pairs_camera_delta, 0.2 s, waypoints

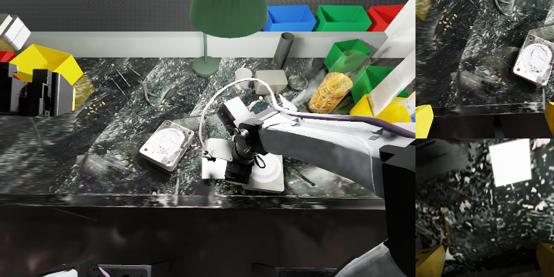R 82 72 582, -8 37 92, 18 -91 38, 75. L -279 -63 318, 1 2 100, 100 4 -2, 94. Camera 559, -1 -50 -87

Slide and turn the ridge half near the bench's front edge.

R: position x=+13 y=+0 z=-5 rotation rx=+1.3 ry=-1.8 rz=-4.4 grip=+2 | L: position x=+0 y=+0 z=+0
